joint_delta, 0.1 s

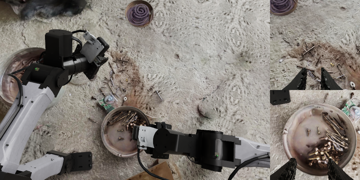R joints 77 65 52 -36 0 0, 73 0 167, 14 62 -77, 97 -23 -1, 40. L joints -18 86 69 -32 26 26, 357 115 193, 41 -60 -68, -82 -57 1, 20. Camera 85 27 794, 24 -2 -97, -9 -100 0

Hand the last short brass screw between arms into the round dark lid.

R499502501492500498501 L500500500500500500501
